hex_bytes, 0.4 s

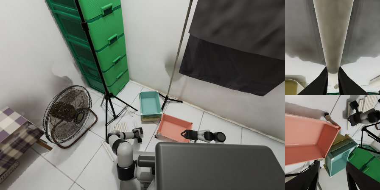R 329 991 385, -53 77 34, -84 -54 -8, 39. L -57 1330 559, -13 87 48, -97 0 -26, 14. Camera 1346, 0 78 62, 100 0 0

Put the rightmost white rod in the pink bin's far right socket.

76880C98052D94A9C290176B7F36DC80A80C807FFF
